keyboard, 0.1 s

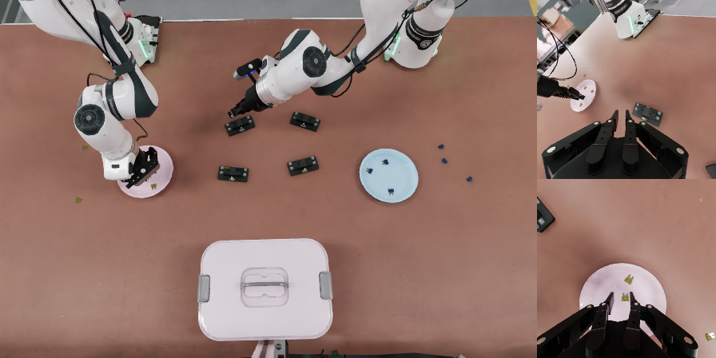R -413 998 389, 2 100 1, -69 2 -72, 35. L -125 888 544, -62 78 12, 62 38 69, 18. Camera 1034, -2 94 35, 100 2 0

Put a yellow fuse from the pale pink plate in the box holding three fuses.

R> x1 L> x1
